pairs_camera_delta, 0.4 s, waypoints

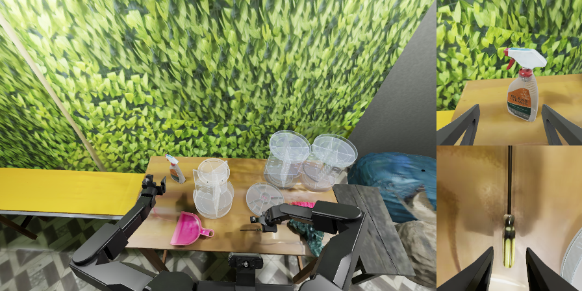R 245 444 1136, -19 66 72, 1 -74 68, 35. L -324 175 1147, 14 -59 79, 99 10 -10, 68. Camera 1170, -1 -68 -73

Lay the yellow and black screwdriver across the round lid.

R: position x=+0 y=+13 z=+14 rotation rx=-0.5 ry=+0.4 rz=+0.0 grip=+1 | L: rotation rx=+0.1 ry=+0.1 rz=+0.1 grip=+1
